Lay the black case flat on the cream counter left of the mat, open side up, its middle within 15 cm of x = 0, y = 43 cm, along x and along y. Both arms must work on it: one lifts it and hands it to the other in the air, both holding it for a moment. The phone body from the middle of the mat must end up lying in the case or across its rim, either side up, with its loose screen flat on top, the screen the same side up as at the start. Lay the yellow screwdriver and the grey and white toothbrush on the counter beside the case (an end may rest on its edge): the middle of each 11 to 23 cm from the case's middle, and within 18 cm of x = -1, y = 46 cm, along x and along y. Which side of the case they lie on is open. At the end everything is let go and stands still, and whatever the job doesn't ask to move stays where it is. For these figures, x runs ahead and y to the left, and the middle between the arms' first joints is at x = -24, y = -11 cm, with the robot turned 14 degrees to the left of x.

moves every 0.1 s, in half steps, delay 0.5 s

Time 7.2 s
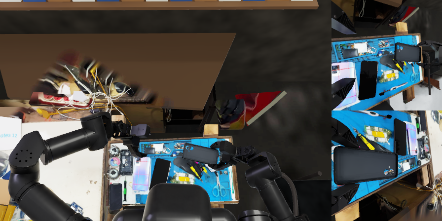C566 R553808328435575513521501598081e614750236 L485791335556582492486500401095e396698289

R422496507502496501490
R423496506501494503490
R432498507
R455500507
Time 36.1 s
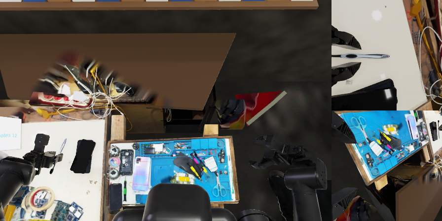C566 R597785328442577527542500591095e622740226 L368819332510591540597500475031e377701250

L502490504
L502498504
hold
hold
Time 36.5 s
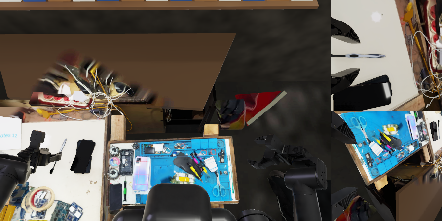C566 R597785328442577527542500591095e622740226 L368808332510591540597500475063e376699242

hold
hold
hold
hold
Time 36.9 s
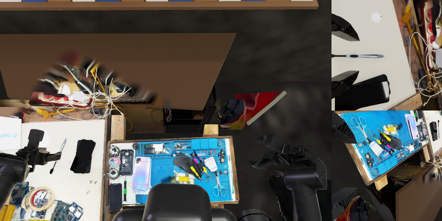C566 R597785328442577527542500591095e622740226 L368805332510591540597500475070e376699241

hold
L507500504500504500500e501500503
L530498516499514502500e501498517
L560500533498530503500e503496537
L596502547496546507500e506496561
L628506552493560507500e513498577
L659508551493570507500e520502591
L684514543493578507500e530508599
L710520527490584508500e541518607
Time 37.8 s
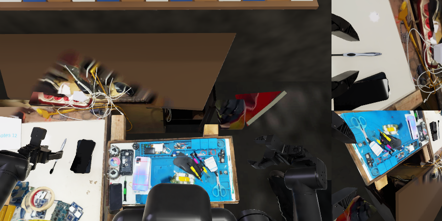C566 R597785328442577527542500591095e622740226 L372805335512591539595501468070e376699244

L730520511491588506500e555526611
L741520489492590505500e566532608
L746518466495592504500e580540602
L749512447496590502500e590548593
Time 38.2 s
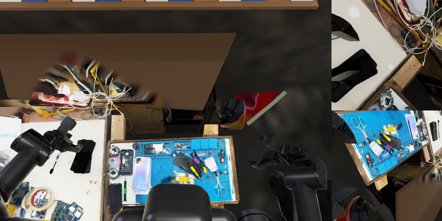C566 R597785328442577527542500591095e622740226 L399806346521594527571504430070e380699261

L744504429500584500500e598552581
L731492419504578498500e602552567
L716480409505572496500e602552553
L696472407507564493500e599550539
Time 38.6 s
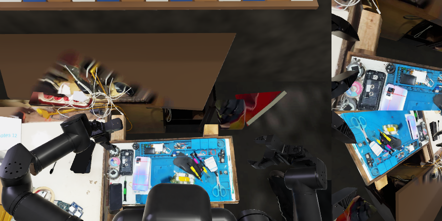C566 R597785328442577527542500591095e622740226 L445809348526596506515502401070e392704282

L674466409508554491500e590544526
L646462415506544490500e579538517
L617462427506534490500e565530510
L585470445505524492500e547522504
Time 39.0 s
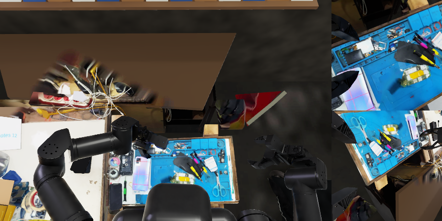C566 R597785328442577527542500591095e622740226 L493808335523597492456504410070e411714298

L549482464503514495500e528514501
L517494485e510506499
L503500495
hold
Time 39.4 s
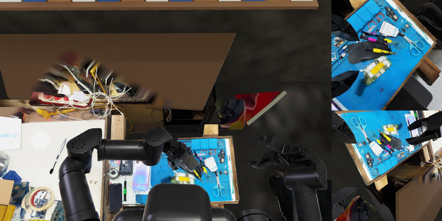C566 R597785328442577527542500591095e622740226 L526801318525596490427512432070e429722304

hold
hold
hold
L501510498500500500496
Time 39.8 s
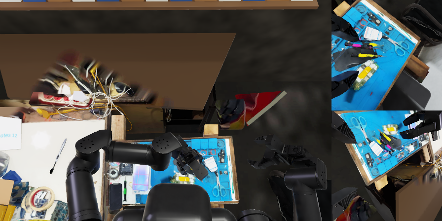C566 R597785328442577527542500591095e622740226 L534798313527596490422515439070e435724305

L503520499
L505544503500500500480
L506562506498502499482
L506570506497502501470
L505570508499500502478
L506562506500500500484
L502556504499500502493
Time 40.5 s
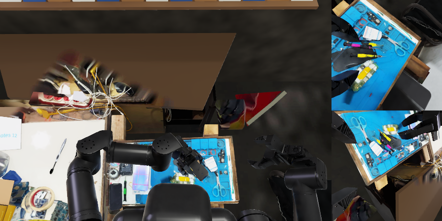C566 R597785328442577527542500591095e622740226 L535800313528596490422516439066e436726304

L502542501
L502530501
L500514500500500500468
L500506500500500500469
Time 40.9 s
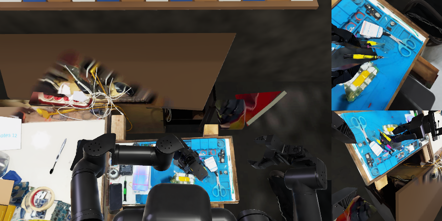C566 R597785328442577527542500591095e622740226 L537813314528595489422516440036e439730303

L498506499500500500478
L496506500500500500492
L496506500500500500492
L496504500500500500492
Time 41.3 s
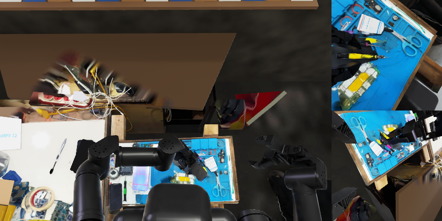C566 R597785328442577527542500591095e622740226 L538820315527596489422515440028e442733302

L496498500
L496490500
L493460496
L492432495e475484506
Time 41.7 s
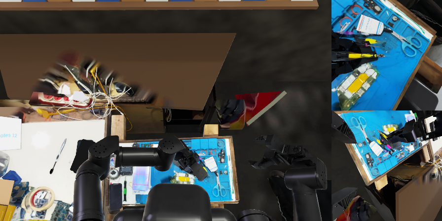C566 R597785328442577527542500591095e622740226 L538820315528595489422516440010e442733302

L490412496e471478508
L490406494
L493424496
L497448498
L496476500
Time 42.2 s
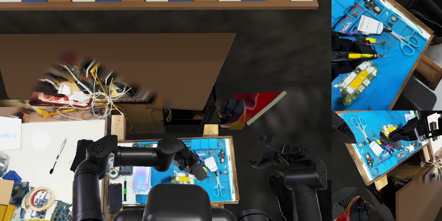C566 R597785328442577527542500591095e622740226 L537815314527596488422515440010e440731302

L499492502
hold
hold
L487504509501496503492e494496501
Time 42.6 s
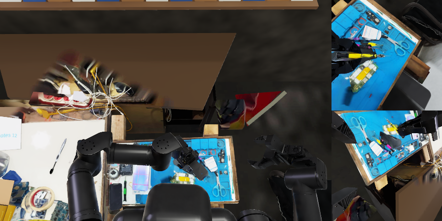C566 R597785328442577527542500591095e622740226 L535800312528595489422515440010e435727304

L459516531500488504492e477488499
L419530560496474507492e453478496
L373540588495460511492e430466491
L333544610497448512492e412456482
L294540620499436513492e398446471
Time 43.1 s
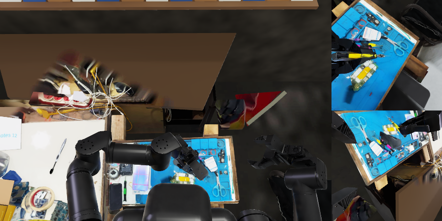C566 R597785328442577527542500591095e622740226 L535798313528595489422516440010e434726304

L254530623501424513492e390440457
L224514614502414511492e386436440
L198502595506408509492e388438422
L188488567509404508492e396442406
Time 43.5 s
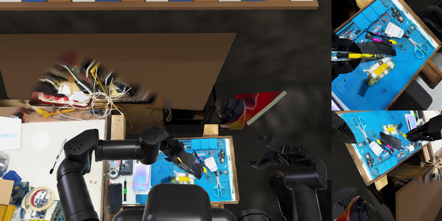C566 R597785328442577527542500591095e622740226 L516804325525596491436510424010e423721302

L183480529510400506492e408450392
L197476493512400503492e422458384
L216478455512404500492e435470378
L249482426510410499492e450482381
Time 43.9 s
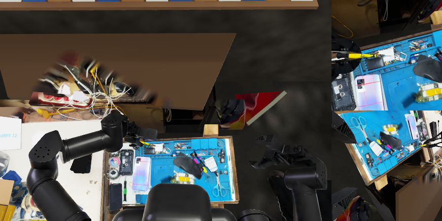C566 R597785328442577527542500591095e622740226 L465809348520598504487507401010e402709292

L286488407510418499492e466492389
L330496402508428498492e479498402
L374504408505442496492e488502421
L414506427502458497492e495504445
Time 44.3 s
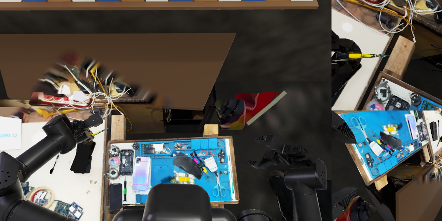C566 R597785328442577527542500591095e622740226 L403806351508597522555514417010e384700270

L452506456501476498492e498504466
L482500484500490500492e500504486
L496498500
L498498503
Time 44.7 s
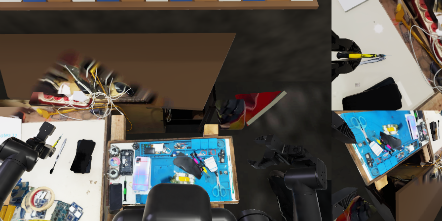C566 R597785328442577527542500591095e622740226 L363804333495596528591516461010e377698249

hold
hold
hold
hold
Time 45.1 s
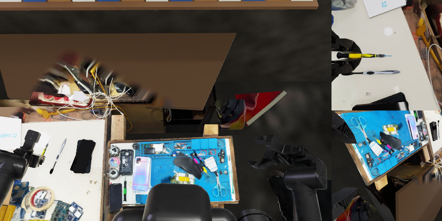C566 R597785328442577527542500591095e622740226 L354805325492596527596515475010e376699242

L499510502
L496520502
L492542497
L488558497
L488562493
L489556491
L494538491
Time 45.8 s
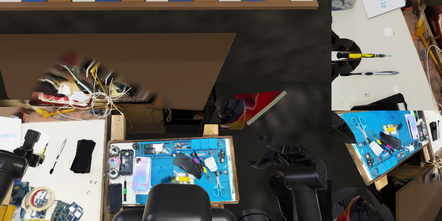C566 R597785328442577527542500591095e622740226 L354806326492596528596516476010e376699244

L495524492
L498510496500500500523
L499504494500500500523
L498500496500500500519
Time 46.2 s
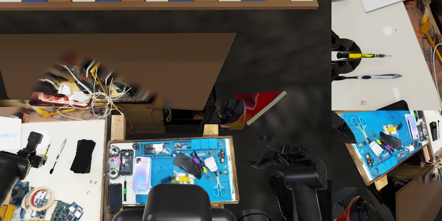C566 R597785328442577527542500591095e622740226 L352816327492595529596515476010e377700250

L499500497500500500508
L501490498
L504480498
L510448499500500500522
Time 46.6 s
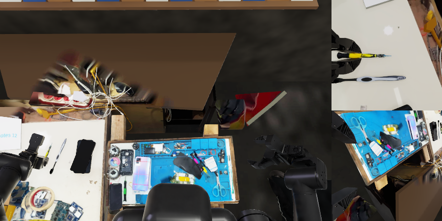C566 R597785328442577527542500591095e622740226 L352820326492596528596515476018e378701253

L514422500501500498522
L519398507504500498540
L523390508503502499537
L521410511503502499538
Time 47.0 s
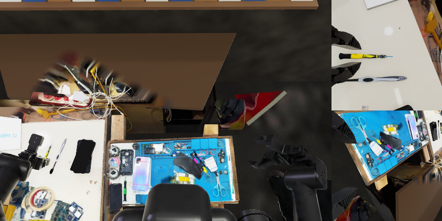C566 R597785328442577527542500591095e622740226 L351819325491596528596516476031e377700251

L516436508503500499524
L509468501503500499513
L503488502503500499505
hold
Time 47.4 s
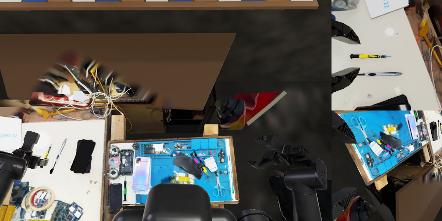C566 R597785328442577527542500591095e622740226 L353804323491596527596516476063e376699241

hold
hold
hold
hold
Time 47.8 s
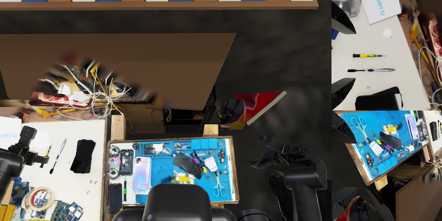C566 R597785328442577527542500591095e622740226 L356793325491596528596516476095e376699236

hold
hold
hold
hold
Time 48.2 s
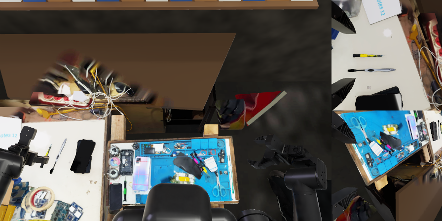C566 R597785328442577527542500591095e622740226 L356793324492596528596516476095e376699236

hold
hold
hold
hold
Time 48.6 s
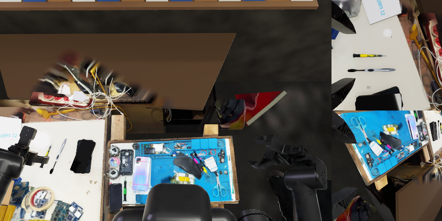C566 R597785328442577527542500591095e622740226 L356793324492595528596516476095e376699236

done
